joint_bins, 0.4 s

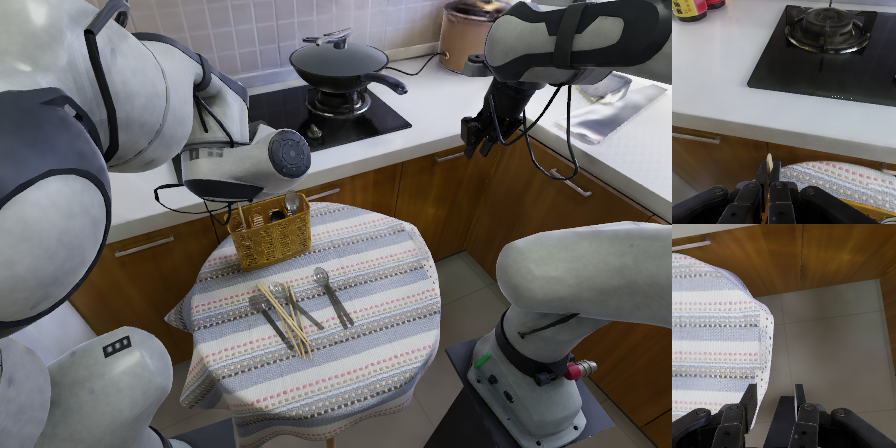R joints -9 -42 -5 -157 3 122 -14, 349 -398 304, 15 8 -99, 1 -100 -7, 35. L joints 25 -13 -61 -147 66 151 -112, 475 114 231, 69 26 -68, 32 -95 -3, 5. Camera -197 92 791, 65 -21 -73, -30 -95 0

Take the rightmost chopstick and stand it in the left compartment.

128 128 128 128 128 128 128 101 137 141 117 130 146 120 111 0
